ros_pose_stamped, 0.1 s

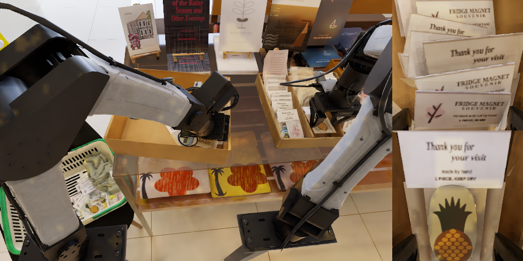R 262 -414 49, -7 0 -100, -2 -100 0, 60. L 270 -86 35, 41 -29 -86, -29 -94 18, 76. Camera -94 8 572, 56 -9 -82, -10 -99 4
right_pose: {position: {x: 0.2619, y: -0.4142, z: 0.0486}, orientation: {x: 0.999, y: -0.010, z: -0.036, w: 0.001}}
right_gripper: {position: 0.0598}
left_pose: {position: {x: 0.2698, y: -0.0861, z: 0.0350}, orientation: {x: 0.957, y: -0.122, z: 0.232, w: 0.123}}
left_gripper: {position: 0.0759}

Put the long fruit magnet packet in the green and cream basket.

right_pose: {position: {x: 0.2598, y: -0.4130, z: 0.0379}, orientation: {x: 0.999, y: -0.008, z: -0.044, w: -0.005}}
right_gripper: {position: 0.0573}
left_pose: {position: {x: 0.2709, y: -0.0864, z: 0.0325}, orientation: {x: 0.956, y: -0.120, z: 0.235, w: 0.125}}
left_gripper: {position: 0.0765}
